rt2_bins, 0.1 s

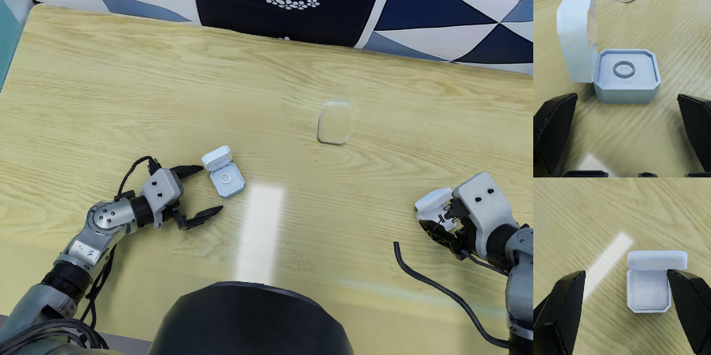R 288 -225 97, 45 43 -79, 67 -75 -3, 56. L 278 147 23, 56 -74 -38, -79 -61 1, 74. Camera 108 10 708, 29 6 -95, 18 -98 0

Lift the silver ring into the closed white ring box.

0 127 149 130 137 117 130 172 130 126 127 128 128 128 32
